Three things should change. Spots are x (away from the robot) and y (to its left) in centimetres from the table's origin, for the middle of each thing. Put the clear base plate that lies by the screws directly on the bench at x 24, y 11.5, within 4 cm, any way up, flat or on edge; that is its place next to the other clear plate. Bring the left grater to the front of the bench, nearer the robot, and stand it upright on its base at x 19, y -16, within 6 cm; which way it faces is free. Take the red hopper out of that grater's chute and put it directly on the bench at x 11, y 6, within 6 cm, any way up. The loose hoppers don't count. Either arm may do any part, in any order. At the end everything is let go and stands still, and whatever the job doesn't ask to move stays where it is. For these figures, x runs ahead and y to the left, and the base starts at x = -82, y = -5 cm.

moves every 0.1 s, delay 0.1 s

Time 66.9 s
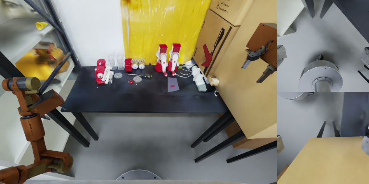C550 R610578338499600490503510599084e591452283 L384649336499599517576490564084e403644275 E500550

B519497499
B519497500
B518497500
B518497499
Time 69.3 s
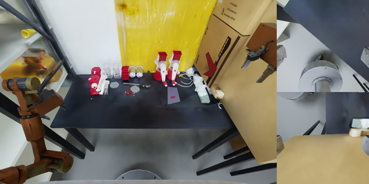C550 R610578338499600490503510599084e591452283 L384649336499599517576490564084e403644275 E500550

B519497500
B518497500
B518497499
B518497499
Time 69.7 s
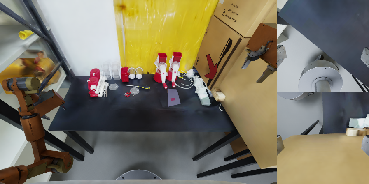C550 R610578338499600490503510599084e591452283 L384649336499599517576490564084e403644275 E500550

B518497500
B518497500
B518497499
B519497499
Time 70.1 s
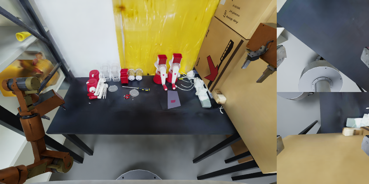C550 R610578338499600490503510599084e591452283 L384649336499599517576490564084e403644275 E500550

B519497499
B519496500
B519496499
B518496499
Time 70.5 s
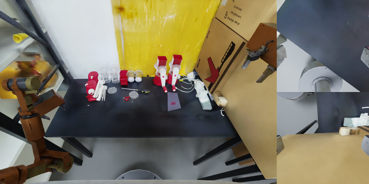C550 R610578338499600490503510599084e591452283 L384649336499599517576490564084e403644275 E500550

B518497499
B518497500
B518497500
B519497499
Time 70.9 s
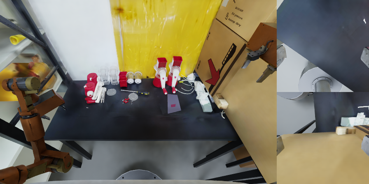C550 R610578338500600491503509599084e591451283 L384649336499599517576490564084e403644275 E500550

B519497499
B514497500
B509498500
hold
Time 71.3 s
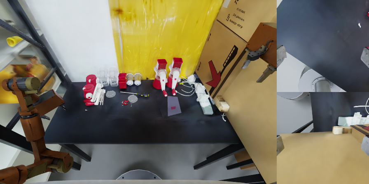C550 R610578338500600491503509600084e591451283 L384649336499599517576490564084e403644275 E500550

hold
hold
hold
L512501505500502500500
L523502509500504501500
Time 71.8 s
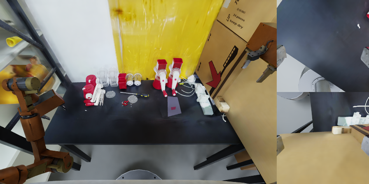C550 R610578338500600491503509600084e591451283 L384649336499599517576490564084e403644275 E500550

L536502514501507501500
L546503518501508501500e506498500
L550503519501509502500e502498503
L548503518501510502500
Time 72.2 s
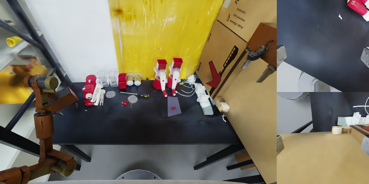C550 R610578338500600491503509600084e591451283 L402650343498598518583491555084e408643276 E500550

L548503518501509501500
L550503519501509502500e506494512
L550504520501509502500e499493516
L548504520501509502500
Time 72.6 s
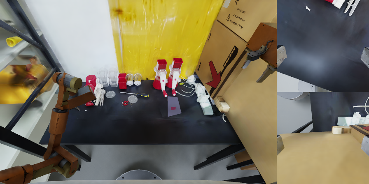C550 R610578338500600491503509600084e591451283 L424652350498598519590493543084e412641279 E500550

L548504521501510502500
L548504522501510502500e505489522
L548505523501509501500e501487526
L546506524501508501500
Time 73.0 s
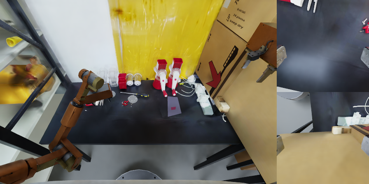C550 R610578338500600491503509600084e591451283 L445655359499598520596495529084e416636287 E500550

L546507525501507501500
L546508526501507502500e509481528
L545508527501508502500e505478532
L542509529501508502500
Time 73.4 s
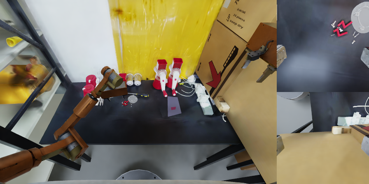C550 R610578338500600491503509599084e591451283 L466659370499598521598497518084e421629297 E500550

L543509529501507501500
L544509528501508501500e517470528
L536507523501507501500e511472526
L526505517501505501500
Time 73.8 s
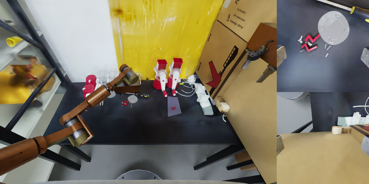C550 R610578338500600491503509599084e591451283 L484663382500597523600499506084e427619308 E500550

L512502509
L503499502
hold
hold
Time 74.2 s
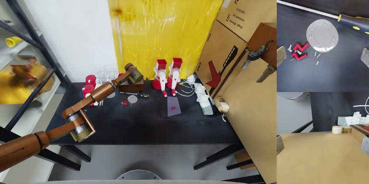C550 R610578338500600491503509600084e591451283 L488664386500597523600499504084e430614311 E500550

hold
L500510503500502500500
L500521506499504500500
L499528507499505500500
L498532508500506500500e490498506
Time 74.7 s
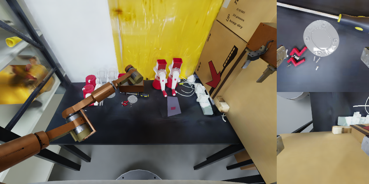C550 R610578338500600491503509600084e591451283 L489670387501597523600499499084e430614312 E500550

L498526505500504500500e490497507
L497519504
L500516501
L500515500
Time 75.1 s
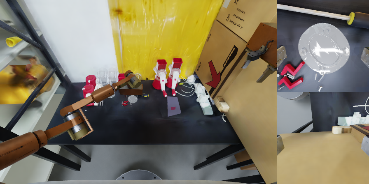C550 R610578338500600491503509600084e591451283 L488680390502597523600499495084e427613313 E500550

L500509500e496498503
L500502500e495497504
hold
hold
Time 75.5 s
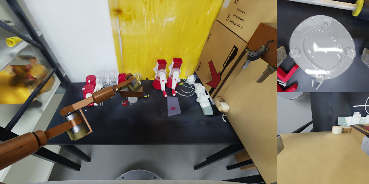C550 R610578338500600491503509600084e591452283 L488684389502598522600500494084e427613313 E500550

hold
hold
hold
L500500500500501500476
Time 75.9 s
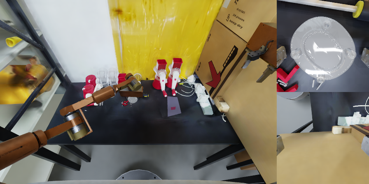C550 R610578338500600491503509600084e591452283 L488684389502597522600500494084e427613313 E500550

L500500500500501500476
L500500500500500500490
L500499500500500500490
L500499500500500500490
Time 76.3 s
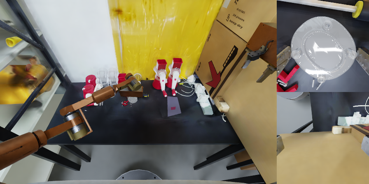C550 R610578338500600491503509600084e591452283 L488684389502598522600499494071e427613313 E500550

L499489500
L500478500
L500474501
L500473501
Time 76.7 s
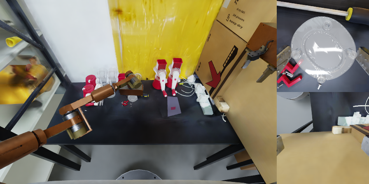C550 R610578338500600491503509600084e591451283 L488678389502597522600500493071e426612314 E500550

L500485501e493493509
L500496500e494495506
hold
hold
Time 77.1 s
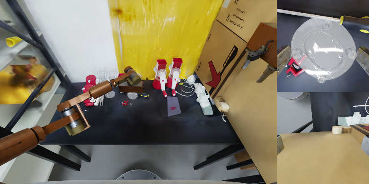C550 R610578338500600491503509600084e591452283 L488672389502597522600499494071e424611317 E500550

hold
R495505511503502500500 L488500497
R490511521506505499500 L477500493
R485517531508508499500e470514517 L462502489
R478523541510510499500e463519523 L452503487
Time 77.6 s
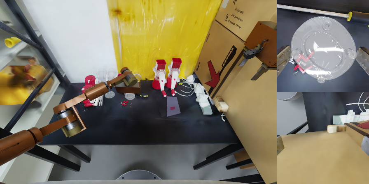C549 R609579343501600496507504600084e590452284 L482672387502597523600499493071e417614316 E500550

R469531555514514500500 L448503486e449518491
R459540573518518500500 L448503485e450516489
R447549589523524502500e452536545 L451510486 B500500506
R435559606528529503500e448542553 L454518487 B500500508
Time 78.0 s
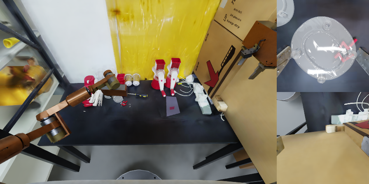C549 R608579345501600498507502600084e589452284 L460673382502597523600500494071e398621312 E500550

R500500500500500500500 L500500500 B500500500
R500500500500500500500 L500500500 B500500500
R520475453487487501500 L490503496 B501500511
R509489485497498500500 L490505497 B500500509
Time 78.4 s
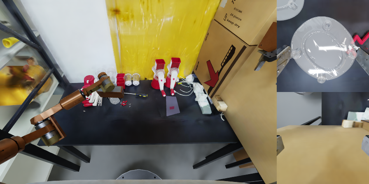C550 R618572327501598482496518598084e588451281 L454675379502597522600499494071e392624309 E500550

L502499500
Re512497497
Re512497497
hold
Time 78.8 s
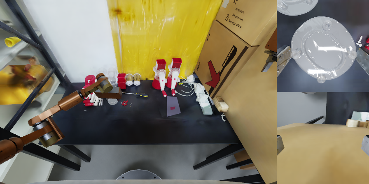C550 R619571325501598480495520598084e591450278 L452676379502597522600500494071e390624308 E500550

hold
hold
hold
R487502500501501500500 L498508499
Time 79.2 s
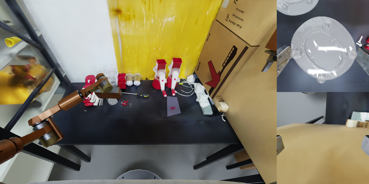C550 R619571325501598480495520598084e590449277 L452676379502597522600500494071e390624308 E500550

R474504500503501501500 L497517498
R467505500504501501500e464504492 L497517498
R464506501504501500500e456507493 L498513499
R463510509505504499500 L499511499
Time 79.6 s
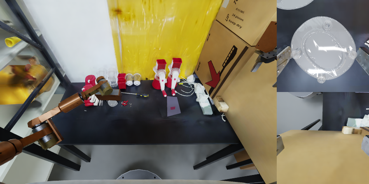C550 R607572326500599485496515599084e582450275 L452681379502597522600499494071e390626306 E500550

R462513514507507500500 L500510499
R463517524509509499500 L500506500
R464521532510511499500
R467523537510511500500 L500500500500500500514
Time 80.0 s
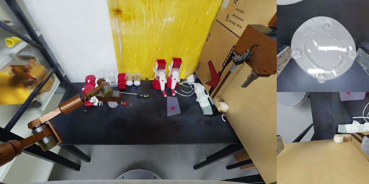C550 R591579334500600497509503600084e570454275 L452684379502597522600499494071e390626305 E500550

R471522540510511500500e494510519 L500500500500500500514
R475522543510510501500e501509523
R477522545510509502500
R479522545510511503500
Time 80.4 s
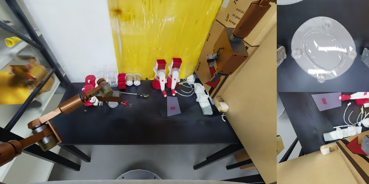C550 R579588353500599514525487596084e565459283 L452684379502597522600499494084e390626305 E500550

R479522544510511504500
R478522544510513506500e505515529
R478523545511514507500e508516531
R478523545511515508500
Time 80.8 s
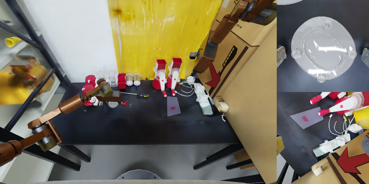C550 R570598373497595530544474586084e564466295 L452684379502597522600499494084e390626305 E500550

R476523543511516510500
R475522541512517511500
R475522539512519513500
R477520534511520515500
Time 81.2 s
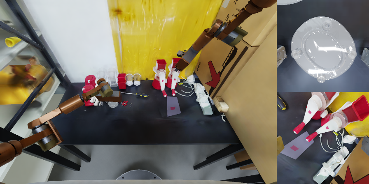C550 R561606390494588546564468570084e569473307 L452684379502597522600499494084e390626305 E500550

R479518530510519515500
R480516526510519515500
R481515522510519516500
R483515519509518516500
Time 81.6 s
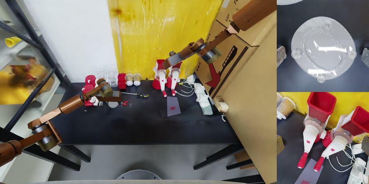C550 R549614405491576565590478538084e589489326 L452684379502597522600499494084e390626305 E500550

R485514518509518517500e509538522
R489511513507515514500
R492509508505511510500
R496504504503505506500
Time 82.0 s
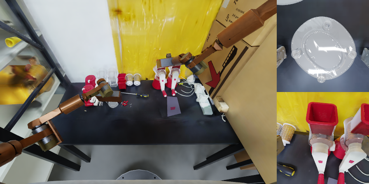C550 R544620412493566575599497512084e593503335 L452684379502597522600499494084e390626305 E500550

hold
hold
hold
hold
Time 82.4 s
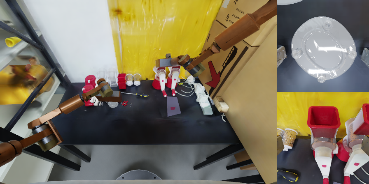C550 R543620413492564577599500510084e593506337 L452684379502597522600499494084e390626305 E500550

hold
R500508505 L500489499
R500517510 L500478499
R500527515499499500500 L497467499
R500532519499497499500 L494459499
R500527517 L482462500
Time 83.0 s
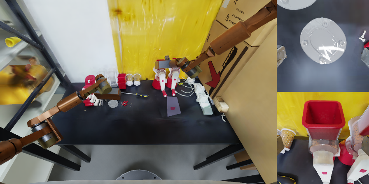C550 R543626417492564576599501510084e593512339 L452676377502598522600500493084e389625307 E500550

R499520514 L471467499
R498516514 L465471499
R498514515 L463475500e477499497
R499513514 L469481500e483500496
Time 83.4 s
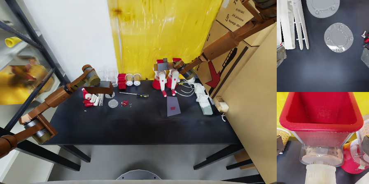C550 R543636425491564576599500512084e592522342 L439659377502597522600499494084e381622309 E500550

R498513513 L477486499
R499507507500500500468 L488493500
R500502501500500500468 L497499500
R500500500500500500488
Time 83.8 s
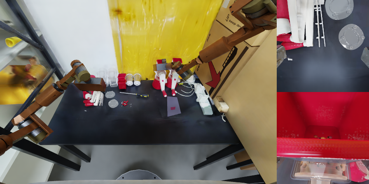C550 R542640429491564576599500512063e590528343 L431654377501597523600500494084e375621309 E500550

R500500500500500500490
R500500500500500500490
R500500500500500500490
R499492500
R499485499
R499479499
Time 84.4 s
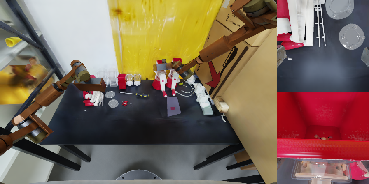C550 R542640428491565575599500512062e590526342 L431654377501597523600500494084e375621309 E500550

R499476500
R499477500
R499480500
R500488501
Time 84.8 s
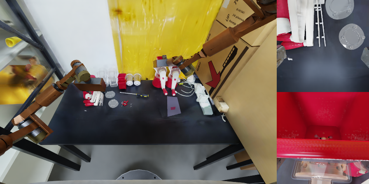C550 R541632427491565575599500512062e590519341 L431654377501597523600500494084e375621309 E500550

R500496501
hold
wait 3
R496499490
R491499478500501500490
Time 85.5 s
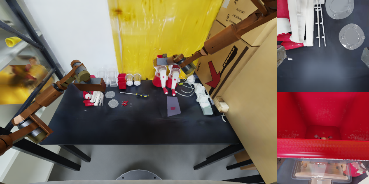C550 R541629426491565575599499513062e590516340 L431654377501597523600500494084e375621309 E500550

R486498465500502501490
R482498456501502501490
R480499453500502500490
R479498452
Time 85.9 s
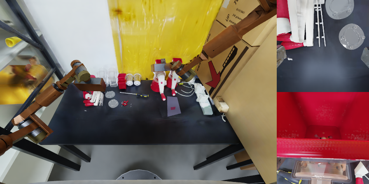C550 R536629410493565576600500509062e586513338 L431654377501597523600500494084e375621309 E500550

R479498452500502500490
R480498452
R480498452501502500490
R480498452e468496487
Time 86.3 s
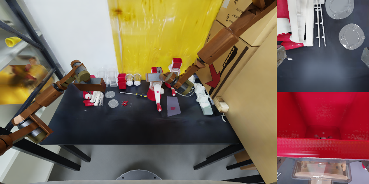C550 R528629389496565576600500506062e576511335 L431654377501597523600500494084e375621309 E500550

R479503452500502500490e468502488
R480506453
R488518472
R495530490
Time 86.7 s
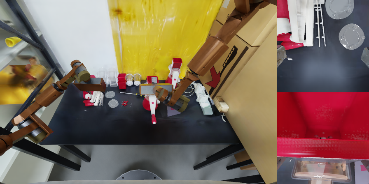C550 R519631370497564576600501503062e564513331 L431654377501597523600500494084e375621309 E500550

R499523497e503530511
R500515498e509525511
R501512500
R501512500
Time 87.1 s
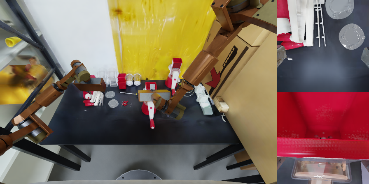C550 R519640368497565576600500503062e563523334 L431654377501597523600500494084e375621309 E500550

R500507500
R499502500e505507503
Re505506503
R500502499
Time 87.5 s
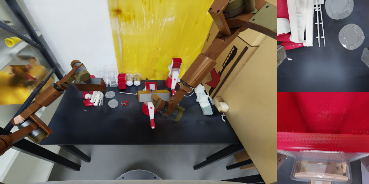C550 R519640370497563577600499504062e564526335 L431654377501597523600500494084e375621309 E500550

hold
hold
hold
R500501499500501501522
R500501499500501501522
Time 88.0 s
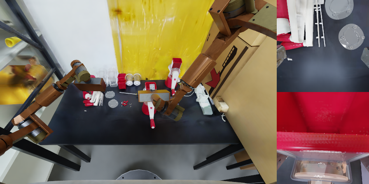C550 R518640370497563577600499504062e564526335 L431654377501597523600500494084e375621309 E500550

R500501499499500500507
hold
hold
hold
